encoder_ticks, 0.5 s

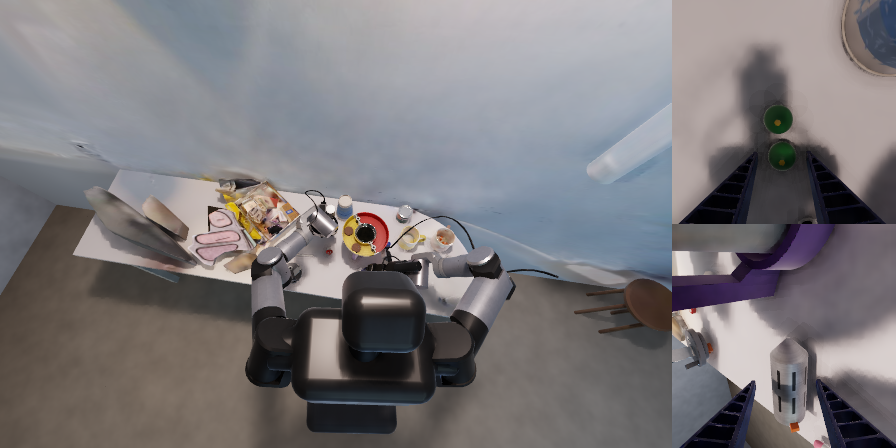R joints -75 -55 115 -102 -59 -5 6, 297 -42 35, 17 68 -72, -17 -70 -70, 56. L joints -64 27 -58 -55 53 66 47, 500 131 18, 26 1 -97, 0 -100 -1, 46. Camera -1 53 1270, 40 2 -92, 2 -100 -1
1196,1418,3354,892,1377,1986,2111,56,1319,2358,1383,1424,2652,2804,2584,46

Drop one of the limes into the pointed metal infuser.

1196,1417,3353,892,1378,1988,2111,0,1321,2360,1382,1420,2650,2802,2582,0
